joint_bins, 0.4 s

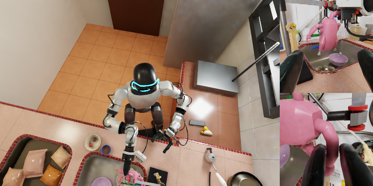R joints -66 -37 56 -10 -42 84 39, 427 -142 315, 94 -24 -25, 21 -16 96, 16. L joints -18 47 -34 -8 -50 -16 -19, 319 53 253, 65 -75 12, -75 -66 2, 71. Camera 371 -66 1127, -43 5 -90, 12 99 0

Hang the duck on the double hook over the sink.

128 128 128 128 129 128 127 0 128 128 128 128 128 128 128 255
